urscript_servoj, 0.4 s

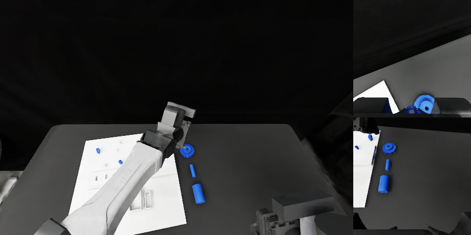R joints 12 57 53 -43 2 2, 254 -201 165, 68 11 -72, 15 -99 -1, 49. L joints -25 134 119 -26 -1 0, 555 -8 94, 69 -31 -66, -41 -91 0, 18. Camera 217 17 621, 65 -3 -76, -2 -100 2
servoj([0.2008, 0.9871, 0.9321, -0.7548, 0.0315, 0.0417]) # right
rq_move(85) # right
servoj([-0.4381, 2.3458, 2.0797, -0.4475, -0.0122, -0.0045]) # left
rq_move(193) # left

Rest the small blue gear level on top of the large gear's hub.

rq_move(86) # right
servoj([-0.4898, 2.4070, 2.1051, -0.4355, 0.0026, 0.0006]) # left
rq_move(255) # left
